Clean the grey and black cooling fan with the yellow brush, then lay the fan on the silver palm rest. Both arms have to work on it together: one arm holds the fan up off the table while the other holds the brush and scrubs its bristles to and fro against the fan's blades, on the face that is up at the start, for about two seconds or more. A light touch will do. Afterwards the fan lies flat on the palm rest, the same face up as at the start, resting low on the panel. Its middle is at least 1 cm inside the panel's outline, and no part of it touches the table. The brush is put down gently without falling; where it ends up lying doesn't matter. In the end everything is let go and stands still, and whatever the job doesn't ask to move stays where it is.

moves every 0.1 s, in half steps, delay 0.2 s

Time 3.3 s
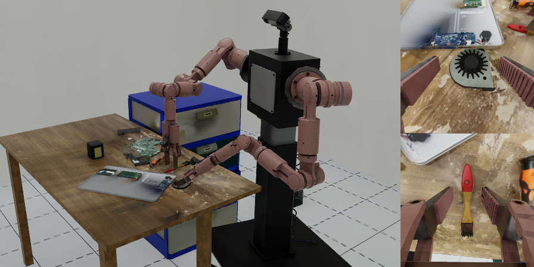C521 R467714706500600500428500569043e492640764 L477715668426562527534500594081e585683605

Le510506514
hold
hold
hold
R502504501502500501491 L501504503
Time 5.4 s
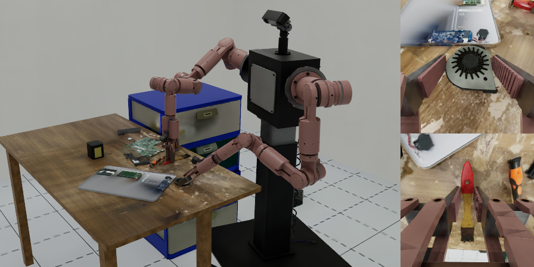C521 R465705705496600500435498576018e491637763 L478713671427564524531499595065e588684615

R419418487488578538490 L484452596498488487490
R448446485489572536490 L481462587498488489490e442452606
R471470485490568533490 L477468579499488491490
R500494487492544521490 L483482547498492493490
R521506490496522511490 L489494519e466476507
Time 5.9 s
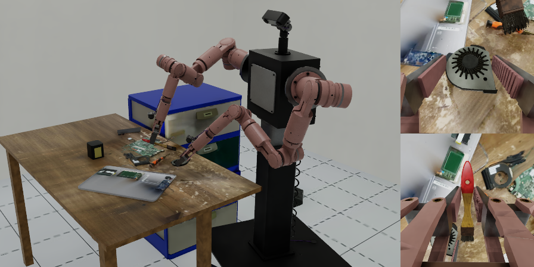C521 R446684703464593504500496600018e493628758 L474702692432572515520499598065e572676641

R517508495498510506490 L493498508e476488491
R505502498 L497498501
hold
hold
hold
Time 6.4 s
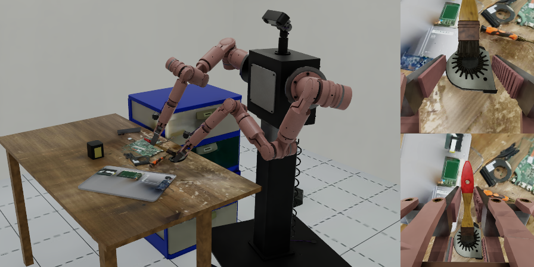C521 R448684701457590507517500599018e499627754 L472700697434574513517499598065e566671646

R497516508498502495490
R493530514495502492490
R489528513
R489522507
R508510496
R525500490
R530498488
